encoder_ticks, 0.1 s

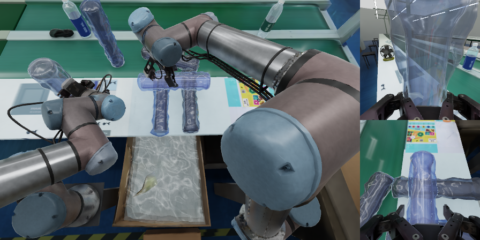R joints 120 -59 80 -100 -107 -57, 524 -19 129, 0 -34 -94, -100 1 0, 87. L joints 38 -98 136 -88 -32 47, 427 415 180, 46 78 -42, 86 -50 0, 63. Camera 76 -8 743, 36 -4 -93, -3 -100 3
3410,1378,2958,907,829,1394,87,2475,931,3594,1042,1679,2579,63

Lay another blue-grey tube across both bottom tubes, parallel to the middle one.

3410,1364,2935,939,829,1393,87,2474,919,3585,1062,1678,2578,23
